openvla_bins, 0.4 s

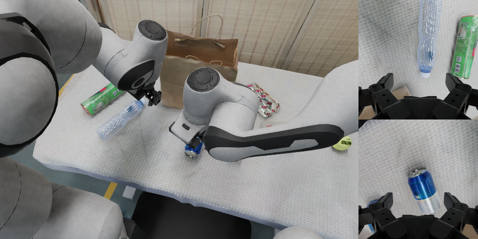R 58 66 783, 2 47 88, -77 -56 31, 85. L -138 -86 829, -23 38 90, -77 -64 7, 85. Camera 811, 1 -54 -84

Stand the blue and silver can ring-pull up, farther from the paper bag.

126 131 135 134 114 94 254 113 135 150 130 128 136 255
